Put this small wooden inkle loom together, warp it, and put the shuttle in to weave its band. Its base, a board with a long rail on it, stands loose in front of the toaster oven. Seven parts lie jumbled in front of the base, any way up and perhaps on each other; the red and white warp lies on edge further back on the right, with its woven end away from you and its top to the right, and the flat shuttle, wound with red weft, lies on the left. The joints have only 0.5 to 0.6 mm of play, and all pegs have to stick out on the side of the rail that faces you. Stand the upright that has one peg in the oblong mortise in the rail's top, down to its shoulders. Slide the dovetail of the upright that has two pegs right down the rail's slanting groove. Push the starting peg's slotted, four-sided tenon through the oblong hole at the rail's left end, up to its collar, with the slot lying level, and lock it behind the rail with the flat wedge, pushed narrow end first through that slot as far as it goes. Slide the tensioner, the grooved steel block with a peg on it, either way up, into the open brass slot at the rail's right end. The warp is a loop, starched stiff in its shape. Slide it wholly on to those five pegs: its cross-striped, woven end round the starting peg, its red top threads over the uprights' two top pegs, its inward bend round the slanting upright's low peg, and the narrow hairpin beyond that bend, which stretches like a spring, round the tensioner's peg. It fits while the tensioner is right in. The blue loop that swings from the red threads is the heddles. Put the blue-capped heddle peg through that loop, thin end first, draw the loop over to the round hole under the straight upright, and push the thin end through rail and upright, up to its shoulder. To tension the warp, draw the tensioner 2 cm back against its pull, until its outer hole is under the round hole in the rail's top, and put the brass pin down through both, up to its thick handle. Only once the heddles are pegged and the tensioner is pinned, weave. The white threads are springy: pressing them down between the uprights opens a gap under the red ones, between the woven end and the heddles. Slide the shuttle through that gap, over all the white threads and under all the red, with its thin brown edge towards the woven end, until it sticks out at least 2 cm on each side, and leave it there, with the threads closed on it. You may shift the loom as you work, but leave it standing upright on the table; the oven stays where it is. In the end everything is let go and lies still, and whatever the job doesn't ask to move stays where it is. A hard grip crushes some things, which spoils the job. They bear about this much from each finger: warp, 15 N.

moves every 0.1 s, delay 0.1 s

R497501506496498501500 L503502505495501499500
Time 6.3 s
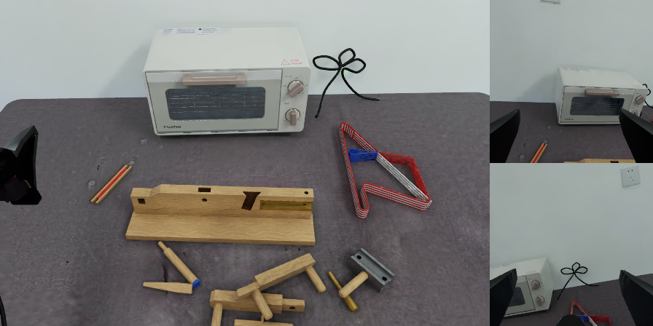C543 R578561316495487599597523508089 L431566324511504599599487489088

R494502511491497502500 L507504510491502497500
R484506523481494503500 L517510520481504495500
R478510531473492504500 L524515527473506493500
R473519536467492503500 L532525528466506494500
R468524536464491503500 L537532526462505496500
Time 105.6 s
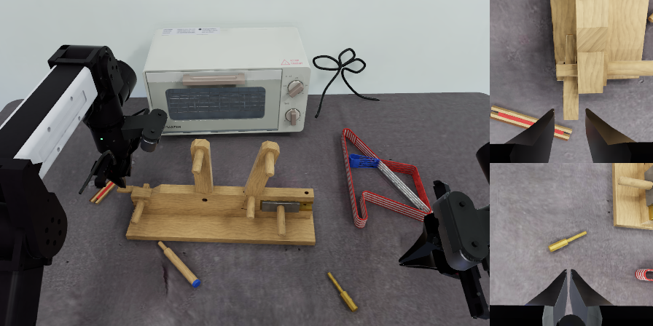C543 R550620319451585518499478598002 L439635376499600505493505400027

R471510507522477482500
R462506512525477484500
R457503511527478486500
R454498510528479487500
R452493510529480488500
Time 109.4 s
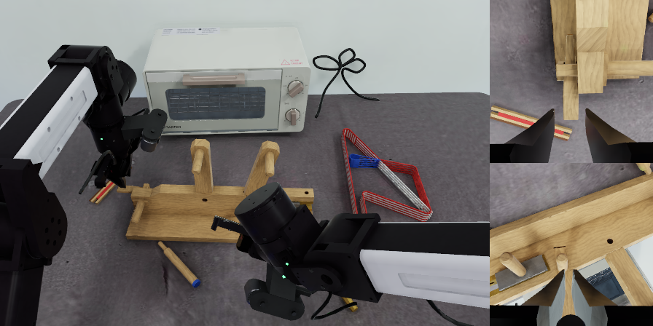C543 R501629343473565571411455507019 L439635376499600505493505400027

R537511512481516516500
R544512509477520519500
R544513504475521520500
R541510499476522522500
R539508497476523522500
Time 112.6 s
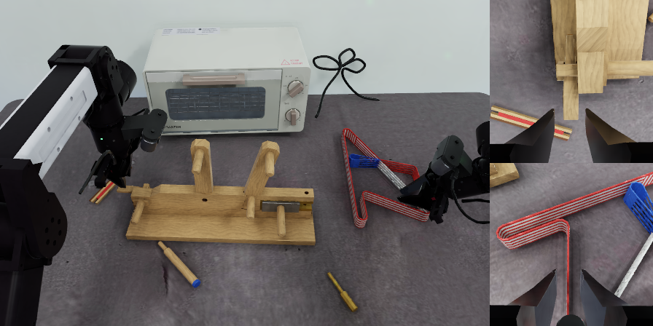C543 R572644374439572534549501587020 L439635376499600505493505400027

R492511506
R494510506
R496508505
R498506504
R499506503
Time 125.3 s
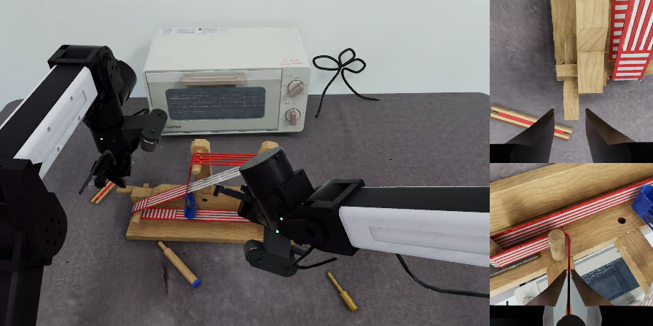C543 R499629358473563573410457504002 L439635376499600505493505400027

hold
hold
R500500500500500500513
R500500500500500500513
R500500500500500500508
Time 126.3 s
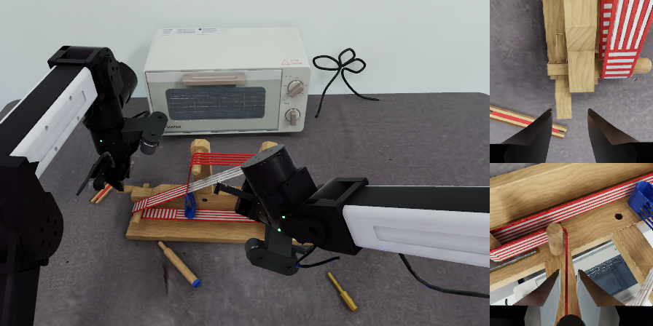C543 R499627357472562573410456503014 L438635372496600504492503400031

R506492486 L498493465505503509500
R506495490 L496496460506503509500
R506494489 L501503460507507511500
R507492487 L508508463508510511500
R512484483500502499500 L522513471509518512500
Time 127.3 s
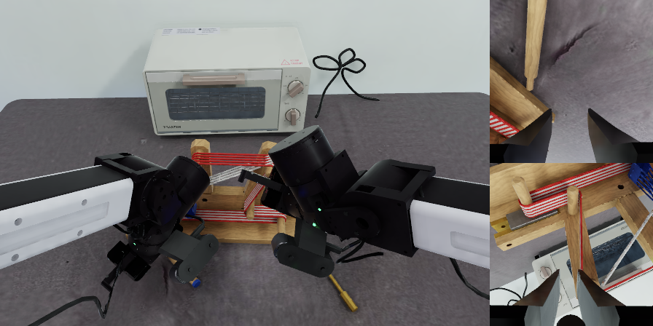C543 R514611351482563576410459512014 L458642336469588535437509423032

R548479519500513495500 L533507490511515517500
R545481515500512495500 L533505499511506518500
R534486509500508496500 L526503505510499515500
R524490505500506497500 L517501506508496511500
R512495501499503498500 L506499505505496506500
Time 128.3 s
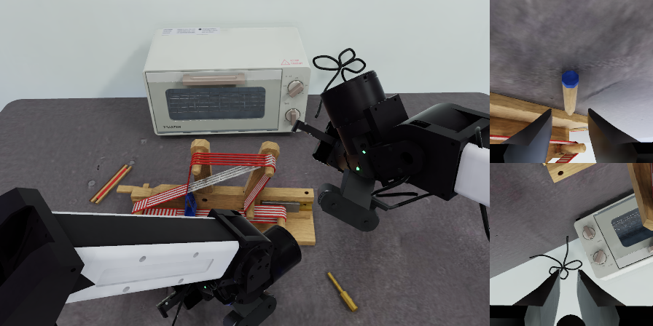C543 R532602360499563577411464528014 L473646335453572551427501432032

R502500499
hold
hold
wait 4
L497503503
L495507506
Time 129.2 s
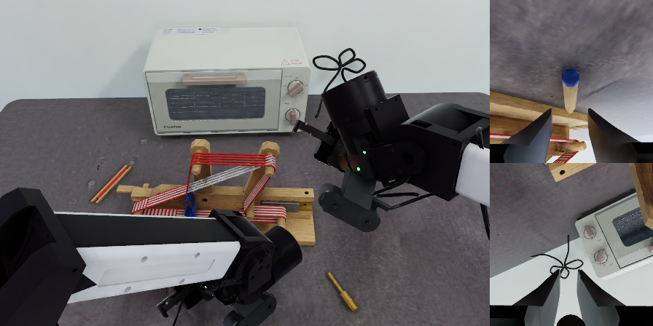C543 R532602360499563577411465528014 L473646335452571552427501432032

L491513510
L489517513
L491515512
L493512510
L496507506
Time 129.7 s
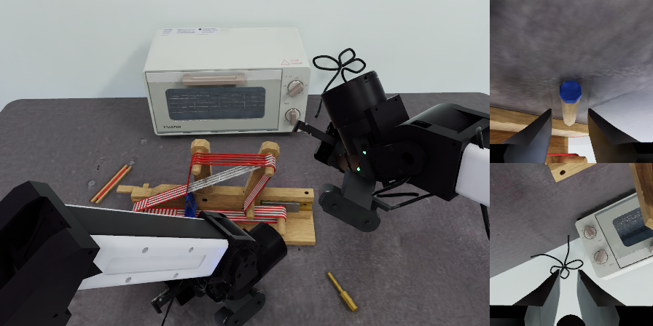C543 R532602360499563577411465528014 L469652339452571551427501431032

L497505504
L499503501
L499502500
L499501500500500500493
L499501500500500500493
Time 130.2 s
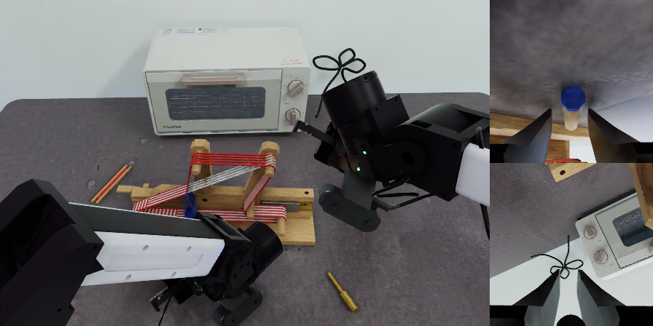C543 R532602360499563577411465528014 L468653341452571552427501431030

L499501500500500500486
L499501500500500500486
L499501500500500500488
L499500500500500500491
L499500500500500500492
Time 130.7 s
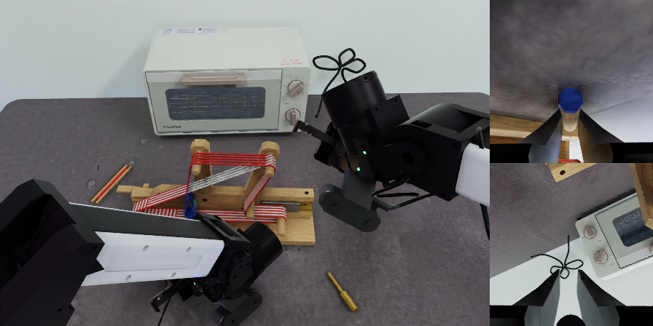C543 R532602360499563577411465528014 L468653340452571552427501432014

L500500500500500500495
L500500500500500500495
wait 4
L500497500
L500495500
L500487498499503499490
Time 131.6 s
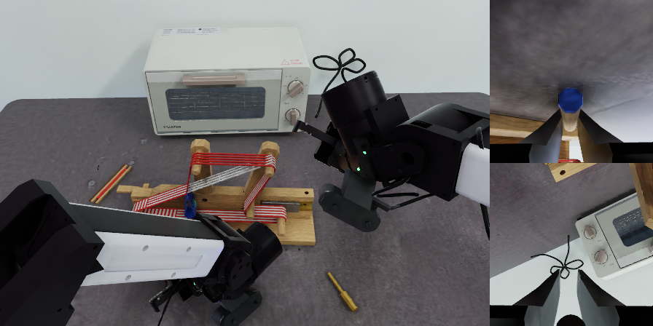C543 R532602360499563577411465528015 L468653340452571552427500431013

L501479497498507498490
L502478495496517498490
L503482492494525498490
L507487495495532498490
L511490499498536497490
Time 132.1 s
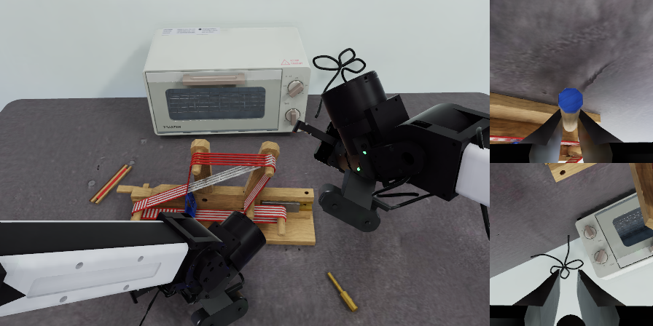C543 R532602360499563577411465528015 L467645337466575557414499449013

L513490503503536500490
L514488506507535501490
L512489510508527501490
L509489511507519501490
L507492509505510501490
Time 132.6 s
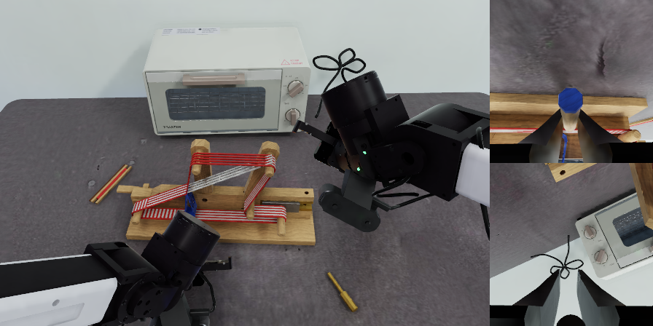C543 R532602360499563577411465528015 L470642338498573569400500498013

L505494507503505500490
L503496504
L503497503
L503497502
L503497502
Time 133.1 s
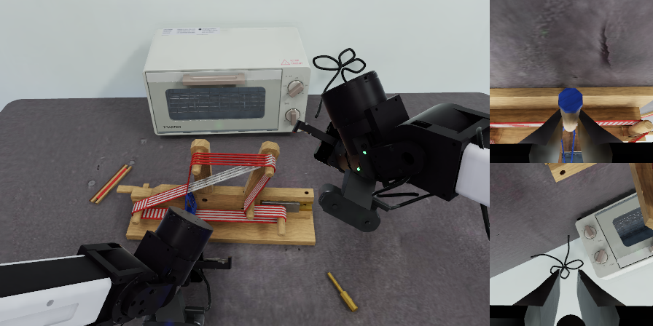C543 R532602360499563577411465528015 L471641339500571570400499502013

L503496502
L503496502
L502497502
L502497501
L501498501
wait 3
L501499502
L501499504
L501499508
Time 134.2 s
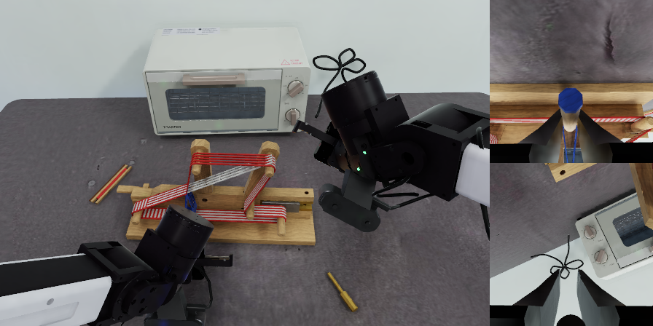C543 R532602360499563577411465528015 L472640340501571571400500502013

L500501512500500500490
L500501514
L500501515
L502500514
L503501512
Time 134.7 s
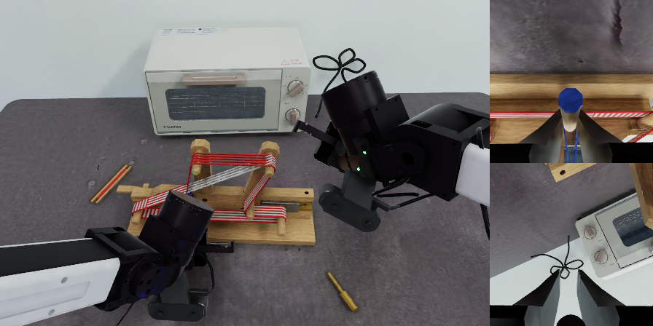C543 R532602360499563577411465528015 L472640347502570571400500502013

L506501506
L507501502
L507502500
L505502499
L505501499
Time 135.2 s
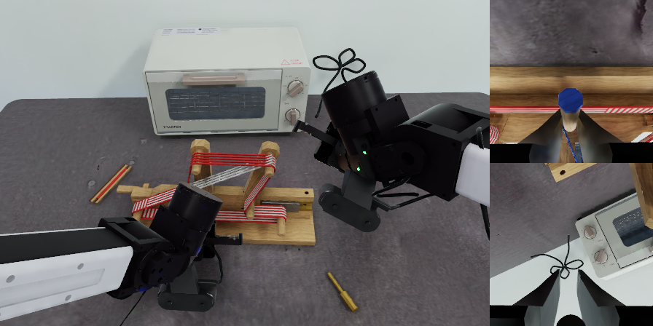C543 R532602360499563577411465528015 L476639349503570571400501503013

L505501499
L504501499
L502502499
L500502499
L499502499
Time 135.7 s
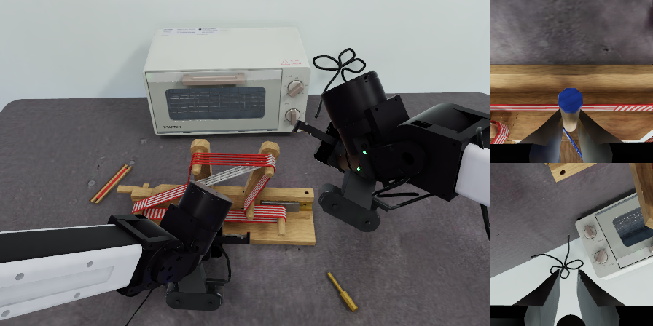C543 R532602360499563577411465528015 L478639349503570571400501503013

L499502499
L499502499
L498503500
L499502500
hold
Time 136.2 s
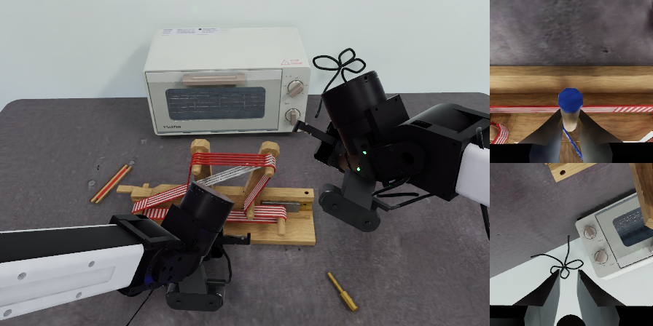C543 R532602360499563577411465528015 L478639349502571571400500503013

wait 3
L499500500
L499500500500501500490
L499500502
L500500504
L501499506
L501499506
L501499506
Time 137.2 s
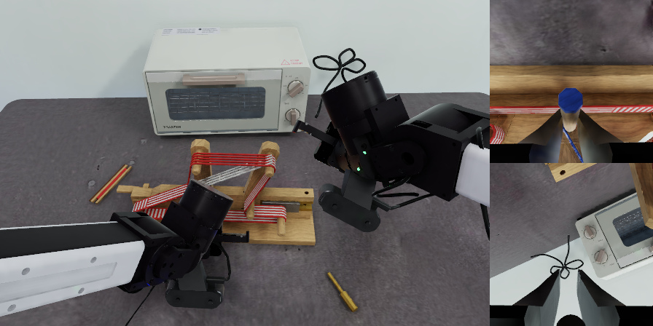C543 R532602360499563577411465528015 L478639350502571571400500502013

L501499506
L501499504
L501499502
hold
hold
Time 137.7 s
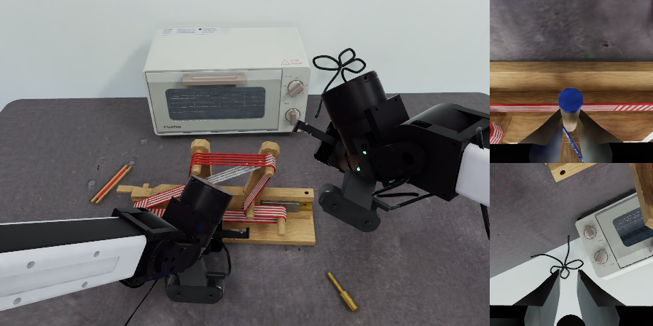C543 R532602360499563577411465528015 L478639351502571571400500503013

L501499503
L501500505
L501500507501501499490
L501500508
L501499508
L501499507
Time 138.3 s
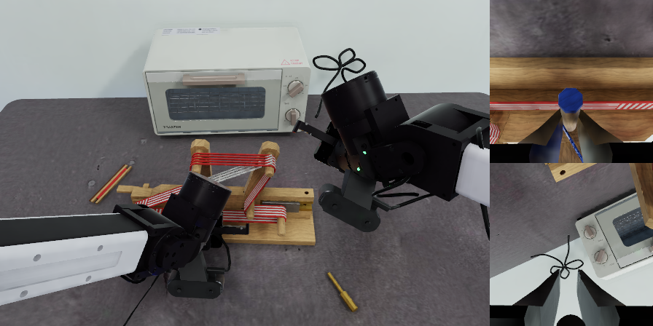C543 R532602360499563577411465528015 L478639354502570571400500503013

L501500506
L501500504
L501499503
L501499503
L501499502
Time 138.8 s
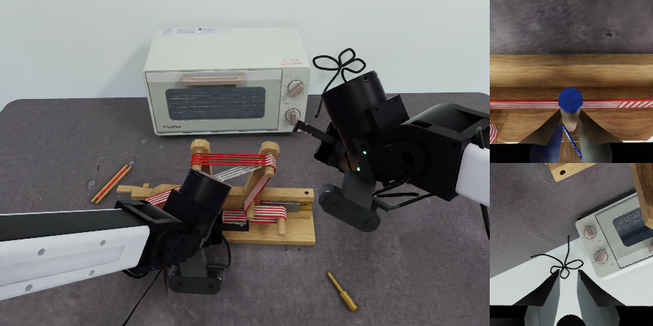C543 R532602360499563577411465528015 L478639355502571571400500503013

L501500502
L501500503
L502499502
L502499502
L501499502
L501499502
L502499502
L501499502
L501499502
R500502497500502504515 L501500501501500500514
R501504494500505508515 L500499500500500500514
R501509488499511518508 L500499500500500500511
R500513483499516526500 L499500497
R500517479498519532500 L498497492
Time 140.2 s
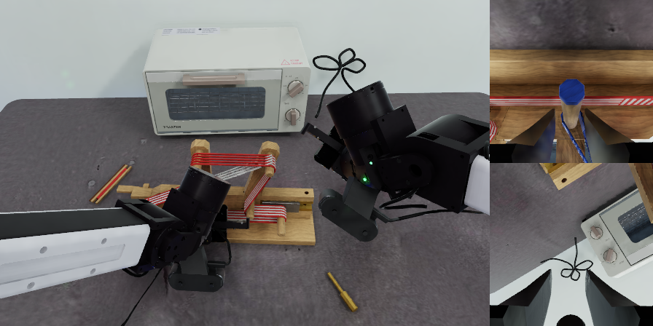C543 R534606355499565576423451540029 L478639356503570572400501503026

R499518477497520534500 L498494489
R499518477496521535500 L498490484
R499519476496521535500 L497491481
R500520476496522535500 L495493483
R500520476495522535500 L495496487
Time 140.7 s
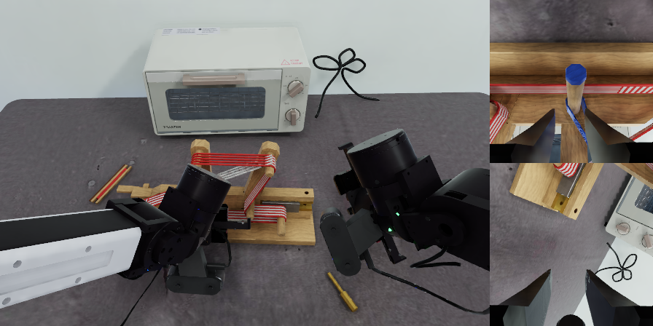C543 R537616343491568573472428564029 L479634352504569572400502504026

R500520477494523535500 L495500491
R499520477493523535500 L496502493
R500522477493523534500 L497503494
R500522476492523534500 L497503494
R501522477491523534500 L497503495
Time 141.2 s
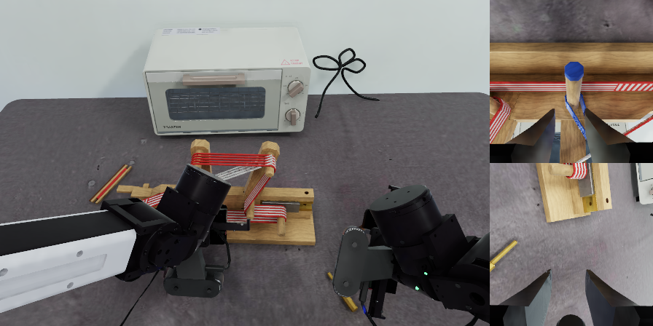C543 R539627333484571569527436572029 L478633351504570572400501504026

R500522477491523534500 L497502496
R501523477490523533500 L498501498
R501524477490524532500
R501523478490523531500
R501521480490522529500
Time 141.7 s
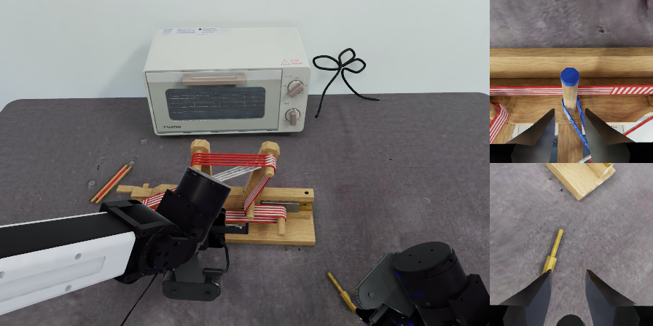C543 R543640321475573564575473560029 L477634350502570571400500503026

R499514486492517523500
R498509491495512516500
R497502497498506509500
R498499500500502504500
R498497502
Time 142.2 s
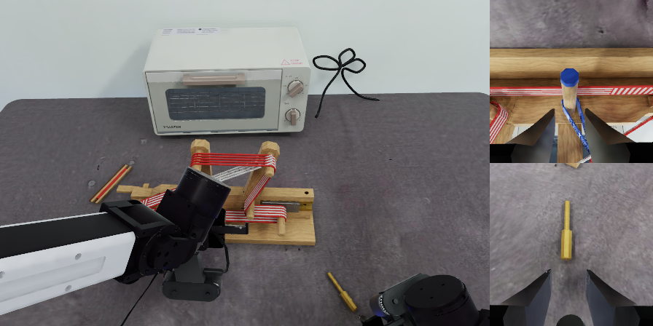C543 R544646315470573561590500544029 L477634350502570571400500503026

R498497502
R498497501
R498497501
R499498501
R499499501
hold
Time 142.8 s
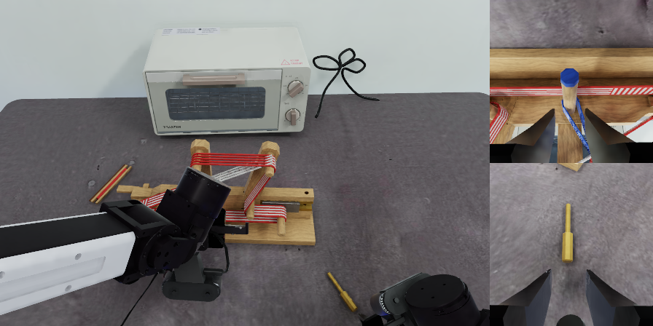C543 R544646315469572562590501544029 L477634350502570571400500503026

hold
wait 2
R498504503
R497508507
R495512512
R493515515
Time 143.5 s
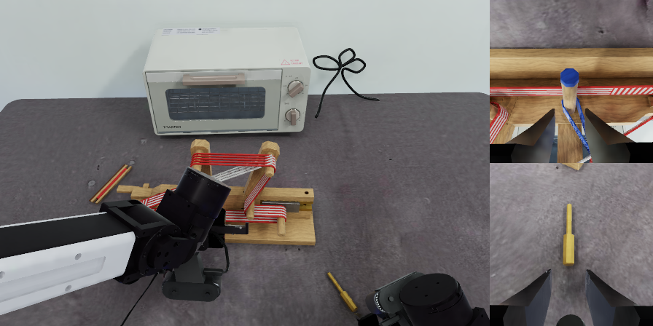C543 R543648317469573561590501544029 L477634350502570571400500503026

R493513514
R494509512
R496505508
R498503505
R499501503
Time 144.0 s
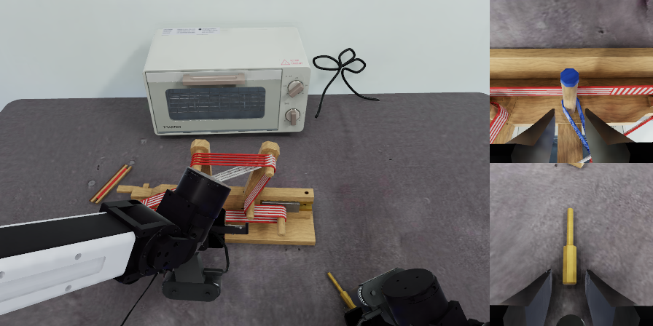C543 R540653321469572562590501544029 L477634350502570571400500503026

R500500501
R501500500500500500495
R501500500500500500495
R501500500500500500490
R500501499500499500490
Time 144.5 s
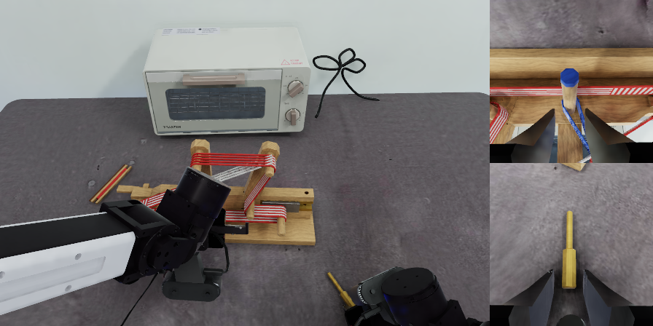C543 R540653322469572562590501544023 L477634350502570571400500503026

R500501499500500500490
R500500500500500500492
R501500500500500500493
R500500500500500500495
R500500500500500500495
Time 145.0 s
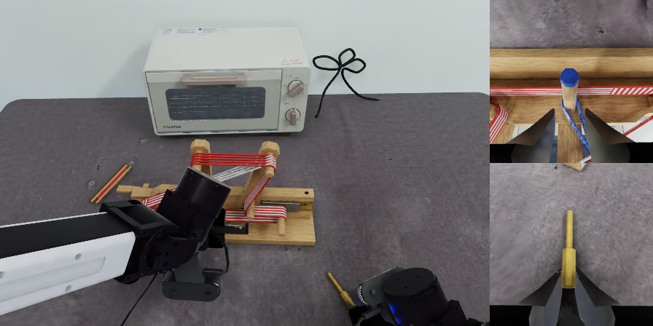C543 R540653322469572562590501544011 L477634350502570571400500503026

R500500500500500500495
R500500500500500500505
hold
hold
hold
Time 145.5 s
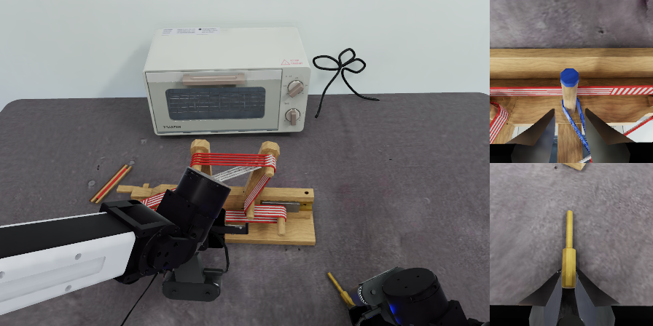C543 R540653322469572562590501544011 L477634350502570571400500503026

R500497500
R500494500
R496484504497502503500
R492474509495504506500
R486468516488510512500
R483468520482515517500
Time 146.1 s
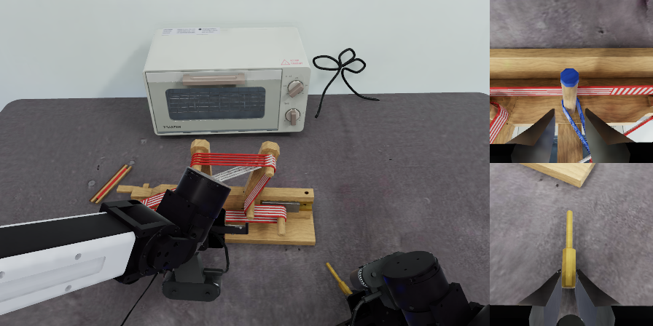C543 R538646324467573560591507541011 L477634350502570571400500503026

R481468523478519520500
R482470523475521521500
R484471523474522521500 L506499500500500499493
R486472521474522521500 L512498501499500498493
R488473520473523520500 L527496501497501495486
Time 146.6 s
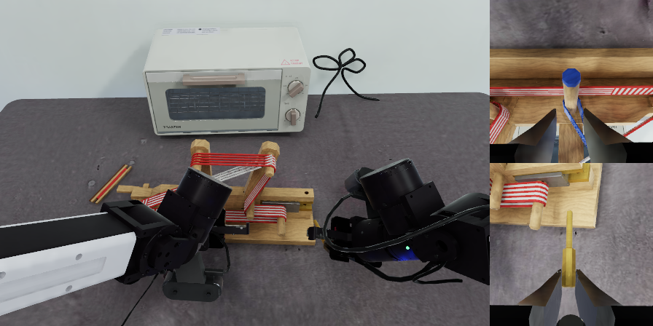C543 R529630337460581543590543503011 L479633350503571571400500504022

R490473520473523519500 L537495500496501493488
R493478519472524518500 L546498498493502491491
R494483518472524517500 L549503496490502489494
R495490518472524517500 L545511495487501487500
R496493519472524516500 L540516495485501486500
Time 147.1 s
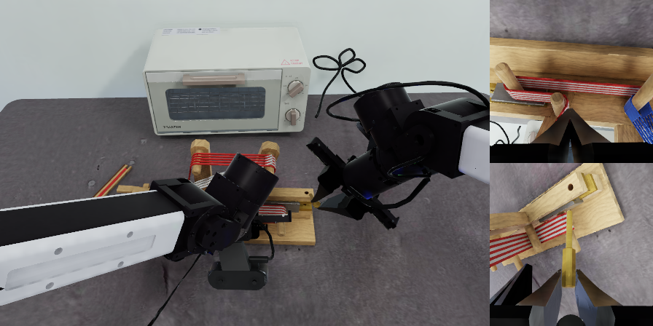C543 R524619348450582526567556451011 L497632350514575565401514505000

R498495520471524516500 L527516496487501488500
R499495520471524515500 L519513497490501490500
R500496519471524515500 L510507499494500494500
R501497519470523515500 L505503500497500497500
R503498519470523514500 L502501501
